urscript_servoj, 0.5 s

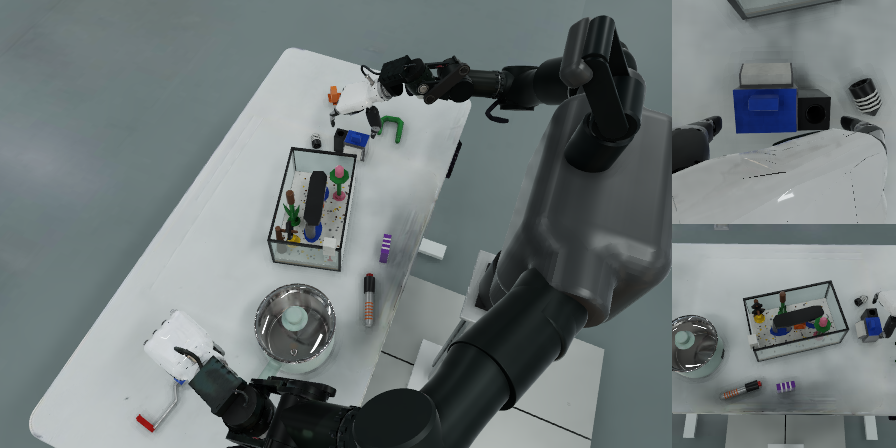R joints 28 -20 64 91 -124 46 -31, 450 -238 86, 1 18 -98, 100 9 3, 95, tips -28 72 189, -29 191 205, -32 117 142, -51 122 141, -69 129 139. L joints -90 66 37 -73 62 15 -21, 473 389 201, 26 -34 -90, 92 -19 34, 46, tips 11 91 200, 12 166 210, 20 115 147, 38 118 146, 56 125 146. Camera 148 525 1002, 21 -46 -86, -91 -41 0
servoj([0.4879, -0.3567, 1.1213, 1.5909, -2.1653, 0.8103, -0.5473]) # right
rq_move(17) # right
set_thumb([-0.028, 0.072, 0.189]) # right
set_index([-0.029, 0.191, 0.205]) # right
set_middle([-0.032, 0.117, 0.142]) # right
set_ring([-0.051, 0.122, 0.141]) # right
set_little([-0.069, 0.129, 0.139]) # right
servoj([-1.5795, 1.1439, 0.6519, -1.2741, 1.0761, 0.2666, -0.3728]) # left
rq_move(142) # left
set_thumb([0.011, 0.091, 0.200]) # left
set_index([0.012, 0.166, 0.210]) # left
set_middle([0.020, 0.115, 0.147]) # left
set_ring([0.038, 0.118, 0.146]) # left
set_little([0.056, 0.125, 0.146]) # left

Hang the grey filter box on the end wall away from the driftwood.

servoj([0.4740, -0.3485, 1.0914, 1.5529, -2.1936, 0.7579, -0.5230]) # right
rq_move(0) # right
rq_move(135) # left
